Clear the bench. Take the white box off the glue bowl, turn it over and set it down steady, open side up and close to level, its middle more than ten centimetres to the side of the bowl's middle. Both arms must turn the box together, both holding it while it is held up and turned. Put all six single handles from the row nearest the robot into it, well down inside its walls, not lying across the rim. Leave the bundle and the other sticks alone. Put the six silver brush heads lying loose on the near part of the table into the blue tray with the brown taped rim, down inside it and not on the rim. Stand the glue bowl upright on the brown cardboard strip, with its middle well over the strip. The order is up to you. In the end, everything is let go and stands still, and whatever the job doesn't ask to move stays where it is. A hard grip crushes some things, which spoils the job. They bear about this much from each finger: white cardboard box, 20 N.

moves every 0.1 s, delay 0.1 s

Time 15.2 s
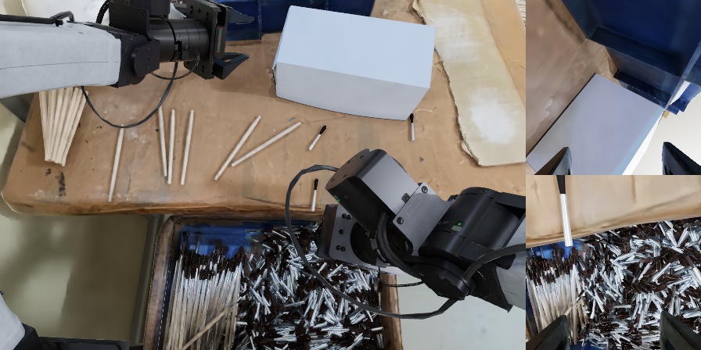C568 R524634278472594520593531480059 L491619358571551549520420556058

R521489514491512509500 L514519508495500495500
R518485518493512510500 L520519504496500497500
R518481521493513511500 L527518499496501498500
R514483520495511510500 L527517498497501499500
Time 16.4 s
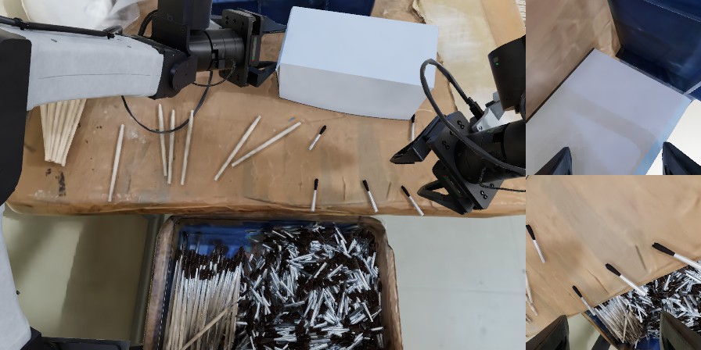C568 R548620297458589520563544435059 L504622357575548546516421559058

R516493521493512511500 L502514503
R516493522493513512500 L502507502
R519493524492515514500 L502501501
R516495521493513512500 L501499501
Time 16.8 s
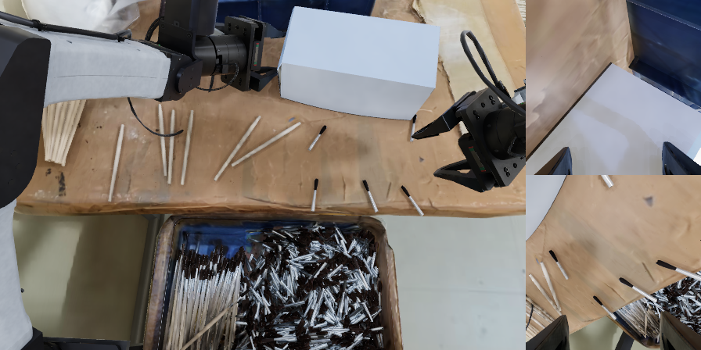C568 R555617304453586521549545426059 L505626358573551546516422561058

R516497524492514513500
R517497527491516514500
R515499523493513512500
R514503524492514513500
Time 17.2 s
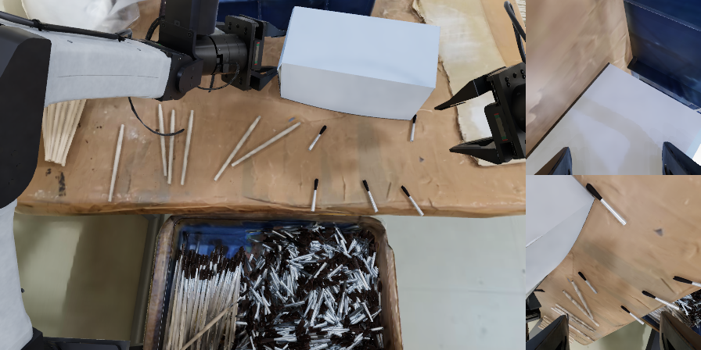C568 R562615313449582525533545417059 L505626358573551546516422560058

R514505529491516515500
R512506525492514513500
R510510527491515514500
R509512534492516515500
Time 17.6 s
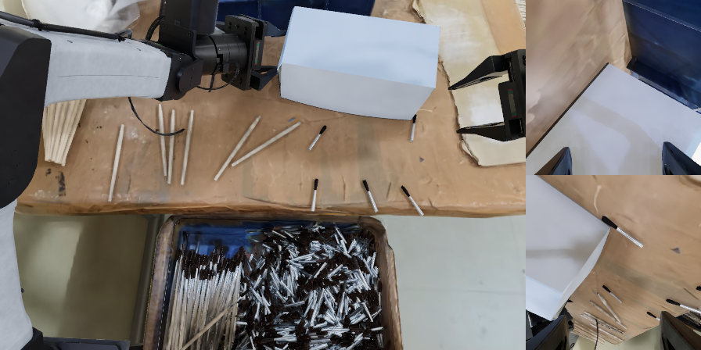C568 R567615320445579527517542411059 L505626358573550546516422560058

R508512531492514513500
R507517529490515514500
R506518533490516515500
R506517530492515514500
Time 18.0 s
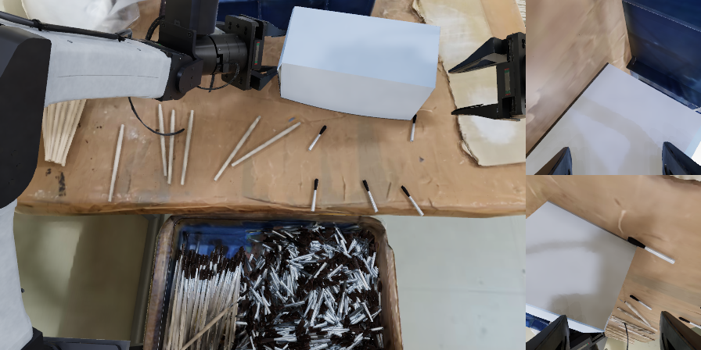C568 R569618330442575531501538408059 L505626358573550546516422560058

R505521528490515514500
R505520528490514514500
R504517524492512512500
R496515514493508510500
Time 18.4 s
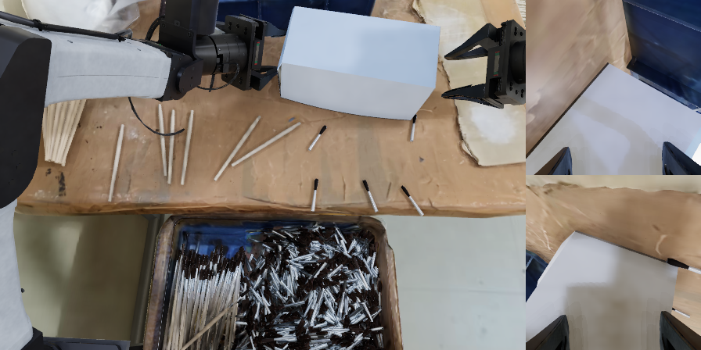C568 R570623340439572534486533407059 L505626358573550546516422560058

R489512508495505507500
R485511507496503506500
R484513504495502505500
R483515501495501505500
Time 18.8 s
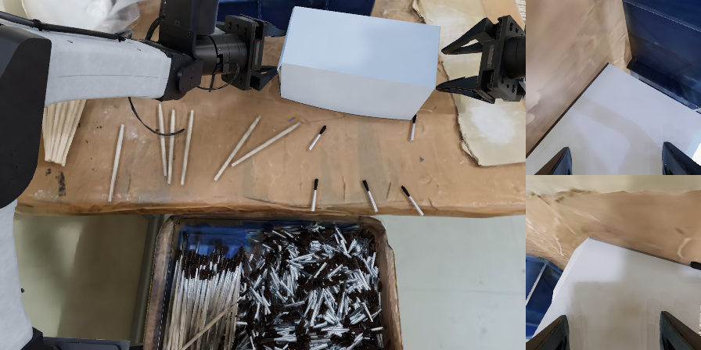C568 R569624343439570537480532407059 L505626358573550546516422560058

R486516500495501504500
R488517499494501504500
R487518497494501504500
R485518498494500503500
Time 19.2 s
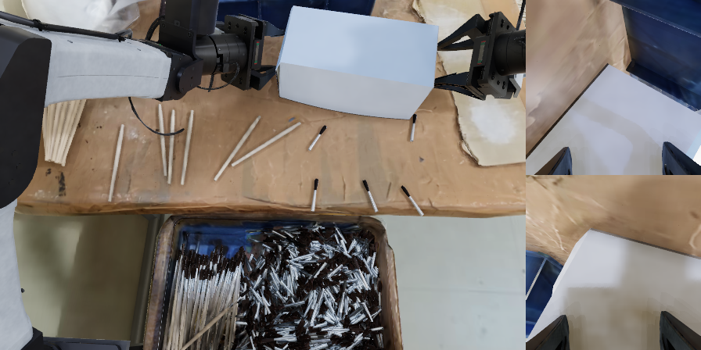C568 R566623345438569538478532408059 L504626359572551547516422560058

R483519497494500504500 L501500498
R483518496494499504500 L502499497
R484518495494499505500 L503499497
R486518494494498505500 L505499496
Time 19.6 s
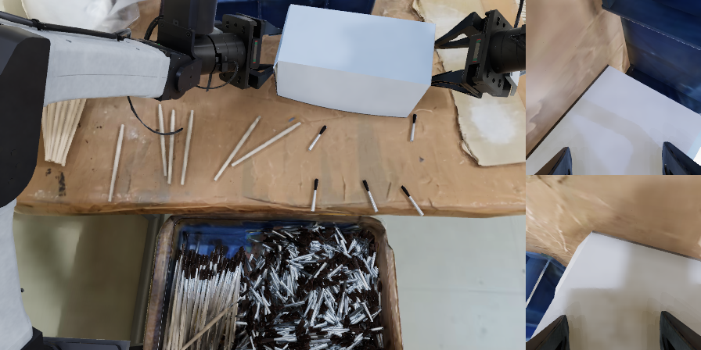C568 R565623346440570539477532408059 L503626359571551549515421560058

R486518493494498505500 L505499496
R486517494494498505500 L504499496
R486517493494498505500 L504499496
R487515493495498505500 L504499496
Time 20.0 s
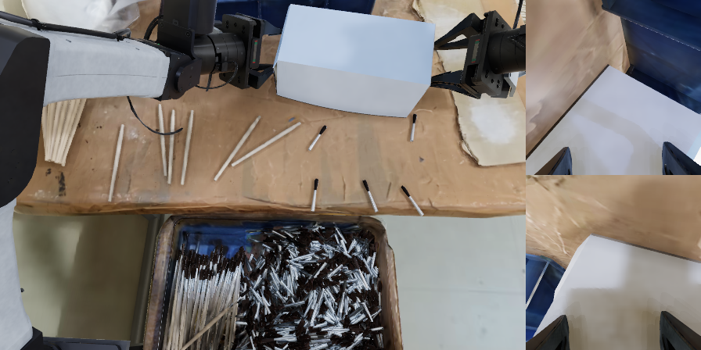C568 R565625346440570539477531408059 L503626359571551548515422560058

R488510494496498504500 L504499496
R489505494497498504500 L505500496
R490503495498498504500 L505500496
R490502495499498503500 L505500496
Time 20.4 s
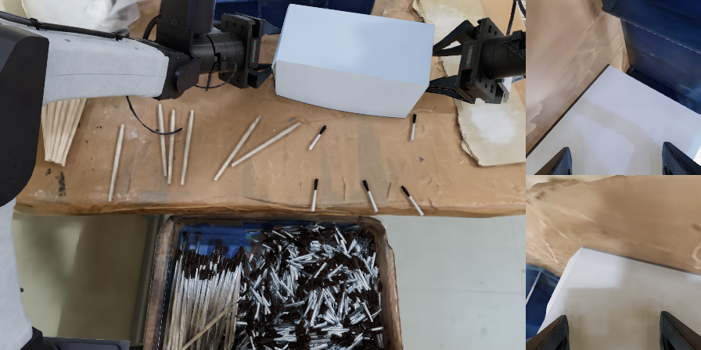C568 R565627345439570537476528407059 L503626360571551548515422560058

R491501496499498503500 L505500496
R492500497499498503500 L505500496
R492500497500497502500 L505499496
R492500497500497502500 L505500496
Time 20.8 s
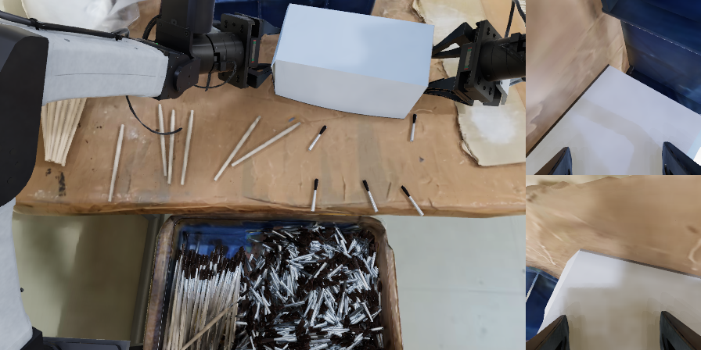C568 R564628345439570537475527407059 L503626360571551548515422560058

R492500497500497502500 L505500496
R493500497500497502500 L505500497
R492500497500497502500 L505500497
R492500497500497502500 L504499497
R492500497500497502500 L504500497
R492500497500497502500 L504500497
R492500497500497502500 L504500497
R492500497500497502500 L504499497
R491482500503497503500 L506480499502503498500
R489464502506496503500 L508460501505505496500
R489455499512495504500 L507450497510508492500
R488447499519494504500 L506443493516511489500
R486437496526491504500 L503437488521514487500
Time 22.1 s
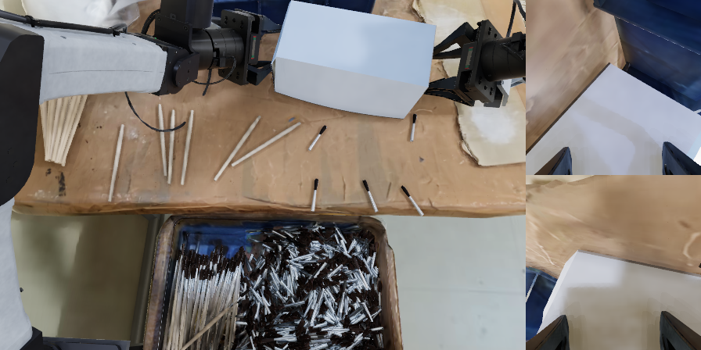C568 R564626345439570538474528408059 L503623360573548548515420559058

R483434491526488505500 L499437482521515486500
R480436490527485506500 L496441477521517486500
R478438489528483506500 L494446474520517487500
R476444490528481505500 L492455473520518489500
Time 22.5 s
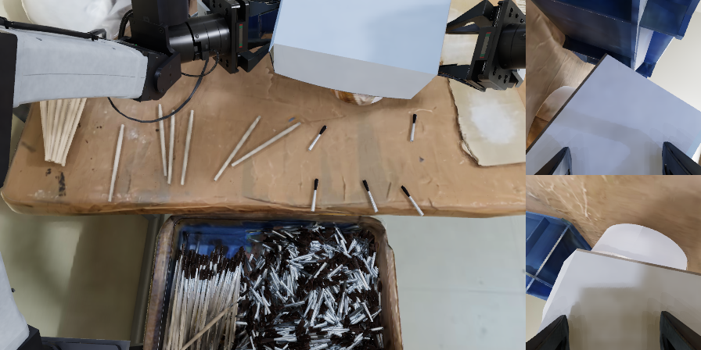C568 R563613345438560550478548415059 L502610359584527546509408538058

R475448491528480504500 L491463473520518490500
R473456493528479503500 L489472474521518493500
R471463494527478503500 L488482475520518495500
R469473496526478502500 L486486477519518497500
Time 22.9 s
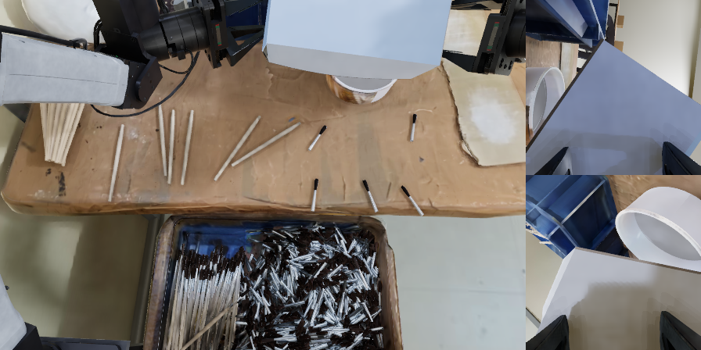C568 R560604347432547556487568428059 L499599354593508535503401512058

R466482497526478502500 L485489481518517500500
R464490497525477502500 L483486484518515502500
R463494497522477503500 L483478487520513503500
R463491495521478503500 L483470492523510504500
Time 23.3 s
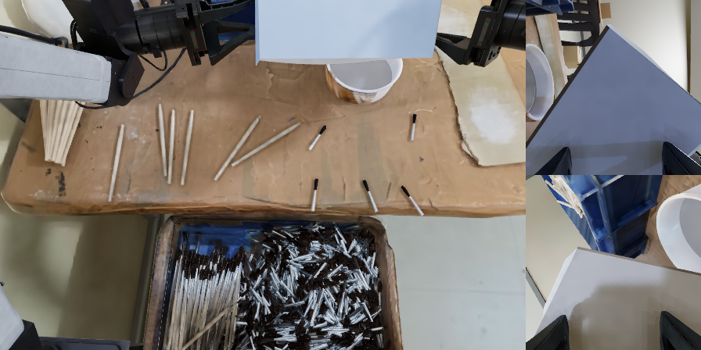C568 R555600351424532557498586449059 L494595347599502516503400492058

R462488494521478504500 L481462497526506505500
R463486491520478505500 L480458501530502504500
R464486489518479505500 L480457504533499503500
R466488488515480504500 L481462509534497503500
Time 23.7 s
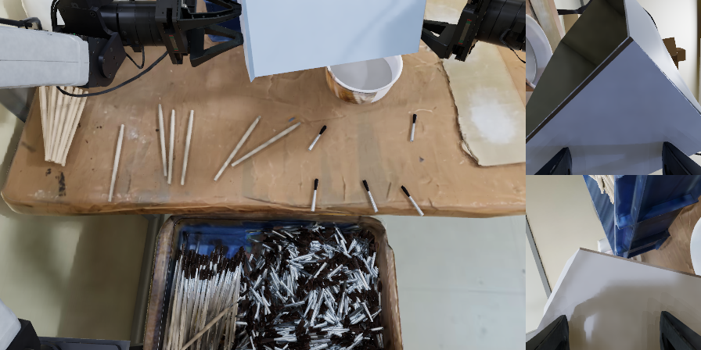C568 R549598355417517553502596471059 L490594341600506499506402483058

R466490487513481503500 L481464512534494504500
R467489487513481503500 L482465514537493504500
R468487488514482503500 L482465515539493504500
R468487488514482502500 L482468516539493504500
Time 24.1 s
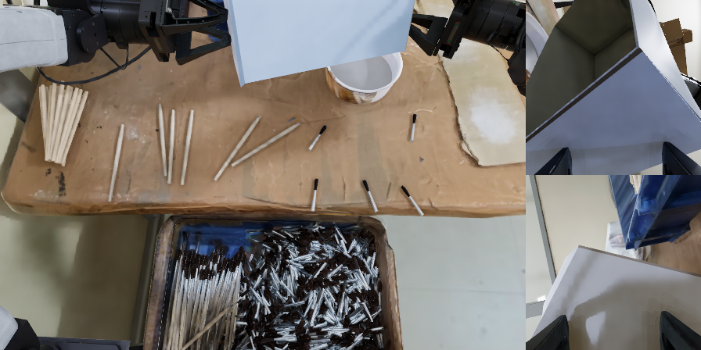C568 R545597355412507546500599486059 L486593339600508495507404472058

R468488487513482501500 L481471515538494505500
R467489486514482501500 L481476513536495505500
R468489486515482501500 L481480512538496505500
R468493486514483500500 L481486512537497505500
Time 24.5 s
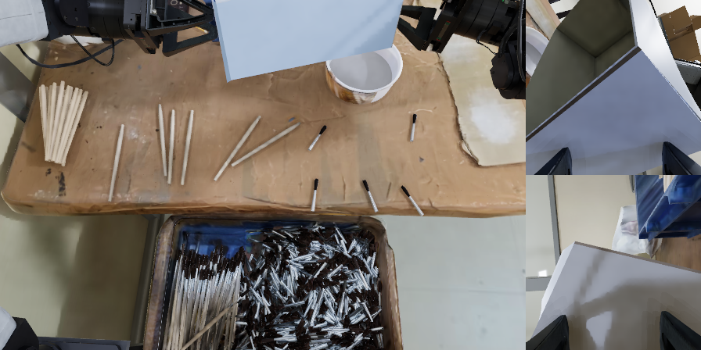C568 R540594355408499538499600501059 L482591339599511497509411456058

R468497486513483499500 L482492512535498505500
R468498486514484499500 L482495512534499506500
R468498486514485498500 L483500511532500505500
R468499486514485498500 L483501510532501505500
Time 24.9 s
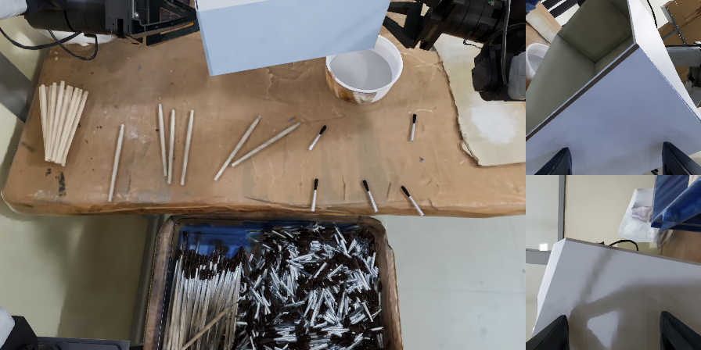C568 R535593353404493528497599514059 L476590340599514499511421440058

R468498486517486498500 L483500508531502505500
R468498487518487497500 L482500507532502506500
R468499488518488497500 L481503506533503506500
R468497488523489497500 L479504504533504507500
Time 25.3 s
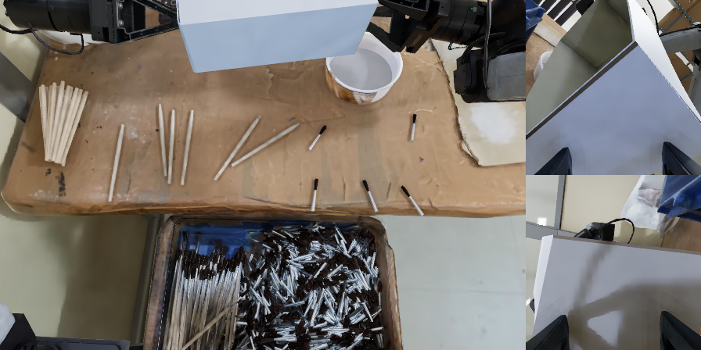C568 R530595350402492517497596526059 L471591341599516501511434426058

R469496490525490497500 L479506503533505508500
R474493493521493498500 L484507503528505508500
R476490496521495499500 L486508502526505509500
R477488498522497499500 L486511500522505511500
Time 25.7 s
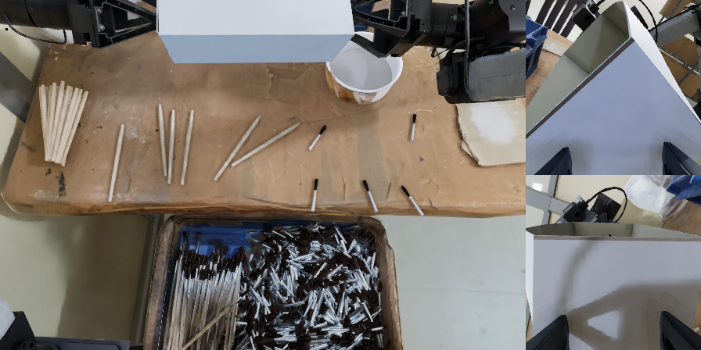C568 R525598346400495506497592540059 L466589341599516502509453412058

R477486500521498500500 L485514499519505512500
R478483501523499501500 L484516499516504512500
R482480503520501502500 L488517499511504511500
R487479505516502503500 L493516498506503510500
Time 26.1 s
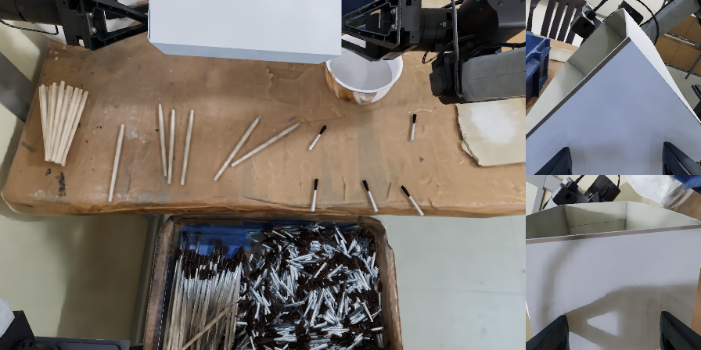C568 R522601344400497500497587549059 L463589341598518502508470405058

R491478505512502503500 L498516498502502509500
R494479506510502503500 L501516497500501509500
R495480507507502502500 L502515495497501509500
R494481508506503502500 L502512491494501509500
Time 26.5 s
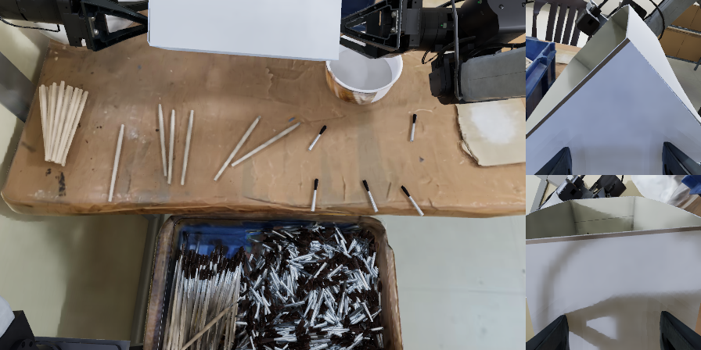C568 R522600343400497498497583555059 L463590343598518504508478403058

R493480509506504503500 L502508491495501509500
R494478509508504503500 L502507491496502509500
R493478509508504503500 L502506490496502509500
R493478509508504503500 L502505490497502509500
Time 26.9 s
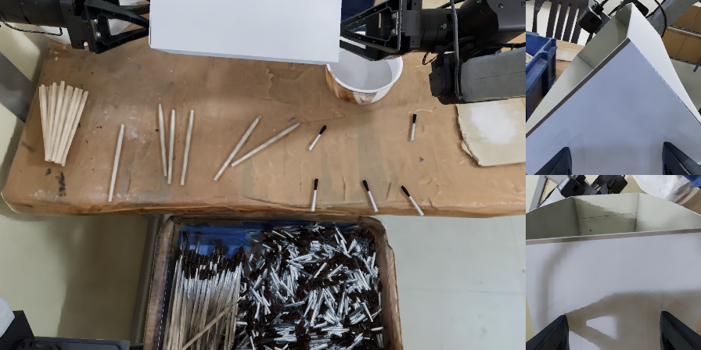C568 R522601343400498497497584554059 L463591343598519504508476403058

R493478510508504503500 L502506490497502508500
R493478510508505503500 L502506490497502508500
R493478510508505504500 L502506490497502509500
R493477510508505504500 L502506490497502509500
R493478510507505504500 L502505490497502508500
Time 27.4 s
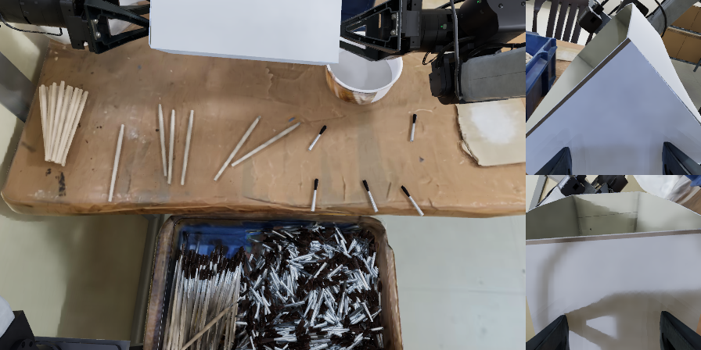C568 R522600343400498497496583555059 L463591343598519504508476403058

R493480511505505503500 L502506490497502509500
R493480511506505503500 L502506490497502509500
R493479511507505503500 L502506490497502508500
R493478511508505504500 L502505490497502508500
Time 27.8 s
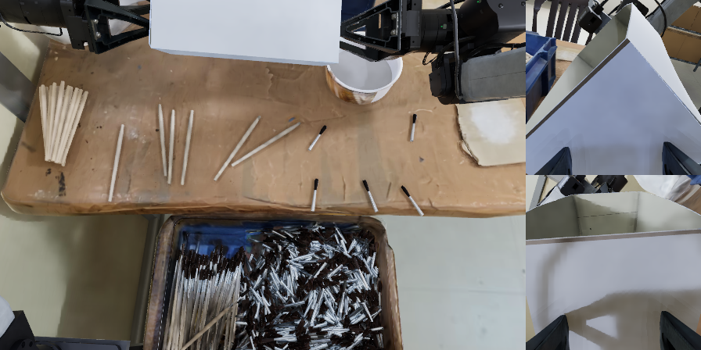C568 R522601343400498496496584554059 L463592343598519504508476403058

R500500500500500500500 L500500500500500500500
R500500500500500500500
R499499502
R499496506501504502500 L500504499499501503500
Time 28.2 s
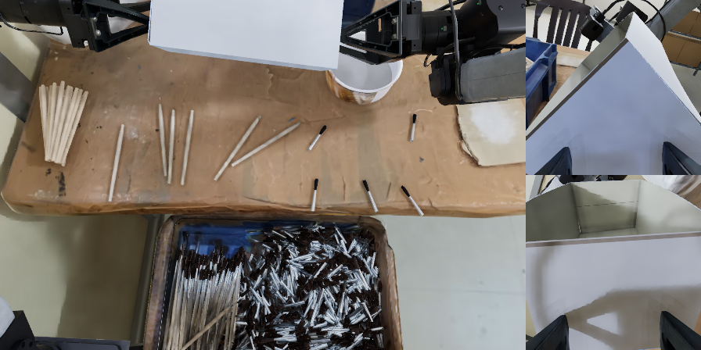C568 R522602341400500492495584554059 L463590344599516504508476403058

R499494509501506502500 L499506498499501504500
R498493511501507503500 L499508498499501505500
R498490511502507503500 L498510498498501506500
R498487512504507503500 L498511498498501507500
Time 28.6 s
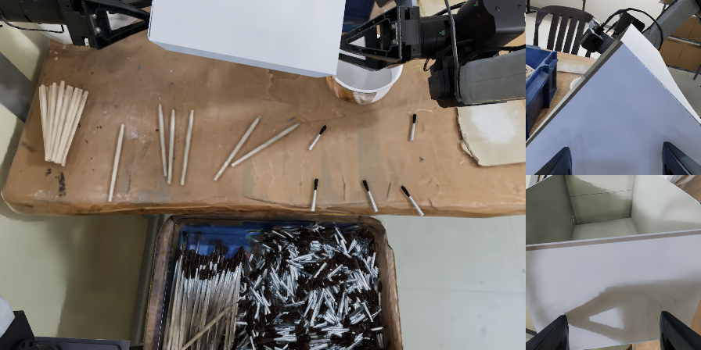C568 R522604340400500490495586551059 L463589344599513505508477403058

R498488512504507503500 L498511498498501507500
R498487512504507503500 L498511498498501507500
R487479518510510505500 L496512495500503513500
R476471524516513506500 L495512492502505520500
R472465526520515507500 L494513491504505522500
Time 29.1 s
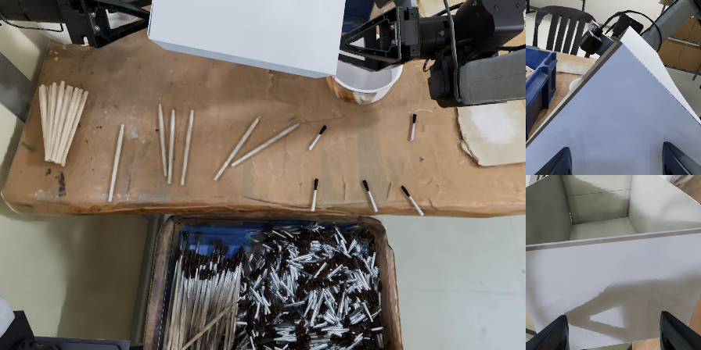C568 R522605340400500490495587550059 L463588343599514504507477403058

R468460524528515506500 L490527493508506524500
R464457521533513504500 L487537492511507525500
R464455517535511502500 L487540494514508524500
R467450513539509501500 L489541495514508521500
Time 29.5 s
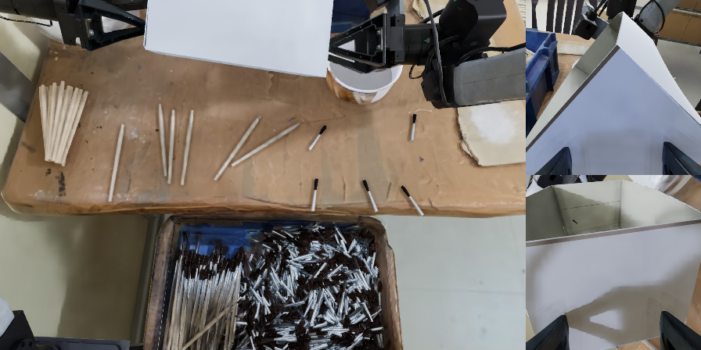C568 R519609343400500496498584553059 L460592343596527503507486401058

R468445511540507499500 L491541495513508519500
R468445509539506498500 L492540494510508518500
R468449508540504497500 L493532495510507517500
R468457508539504495500 L494525496509506514500
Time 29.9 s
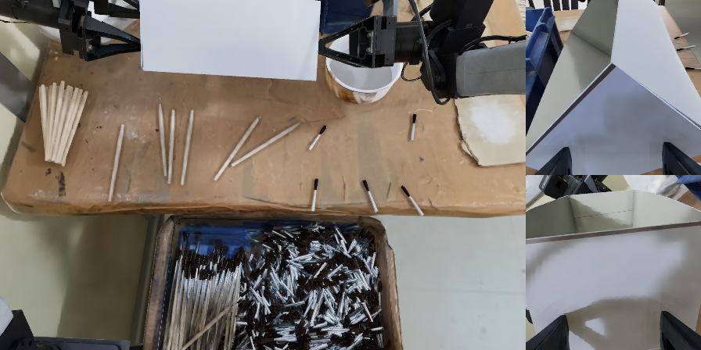C568 R516607344400504499502575566059 L457600344591541504502506400058

R470467507538503493500 L496518497509505512500
R470471506539502492500 L496511498510504510500
R471476506540500489500 L496508499511503509500
R471481506540499486500 L497505500513502509500
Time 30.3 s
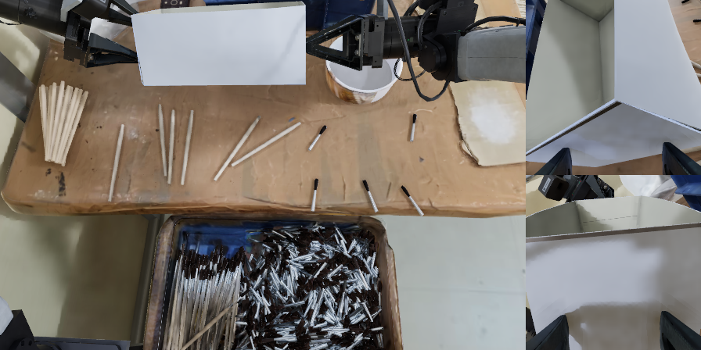C568 R513609345401512502509565575059 L454608346585552505494519402058

R472486508542498483500 L497502501515502508500
R473491510542496481500 L498498501516502508500
R475496513540495478500 L499498500515501506500
R477502515537494476500 L501500499514500505500
